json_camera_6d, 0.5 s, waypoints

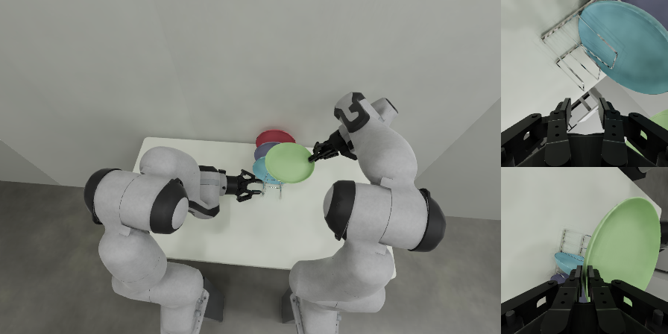R 246 -33 1088, -61 50 62, -77 -20 -60, 6. L 31 82 1163, 89 8 44, 17 -97 -16, 34. Camera 1181, -2 -51 -86
{"right": {"position": [0.246, -0.033, 1.088], "rotation": [0.176, 0.845, -0.505, -0.770, -0.202, -0.605], "gripper": 0.006}, "left": {"position": [0.031, 0.082, 1.163], "rotation": [-0.419, -0.216, 0.882, 0.166, -0.973, -0.160], "gripper": 0.034}}

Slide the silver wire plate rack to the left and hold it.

{"right": {"position": [0.248, -0.034, 1.088], "rotation": [0.181, 0.842, -0.508, -0.772, -0.198, -0.604], "gripper": 0.000}, "left": {"position": [0.055, 0.084, 1.180], "rotation": [-0.441, -0.182, 0.879, 0.126, -0.982, -0.140], "gripper": 0.034}}
